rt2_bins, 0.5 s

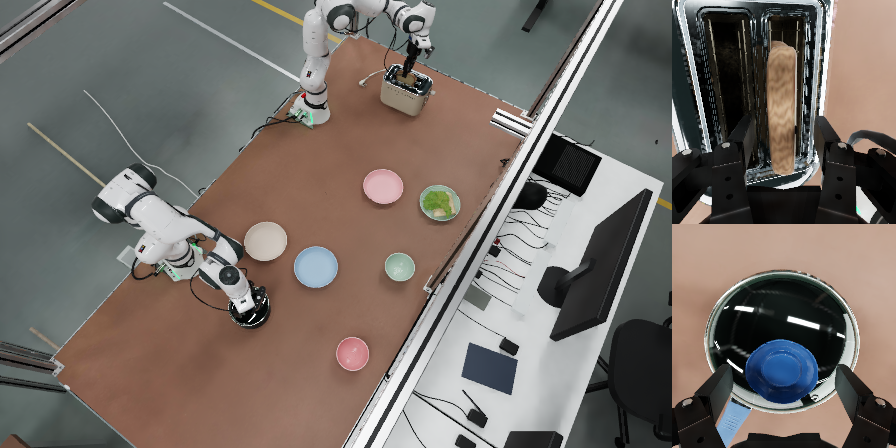R 380 -537 136, 0 0 -100, 28 -96 0, 88. L 335 859 218, 2 -31 -95, 6 -95 32, 50. Camera 926 -750 1895, -23 37 -90, 84 55 2

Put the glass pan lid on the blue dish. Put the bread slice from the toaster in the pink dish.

0 128 128 128 128 128 128 0 128 128 127 128 128 128 108
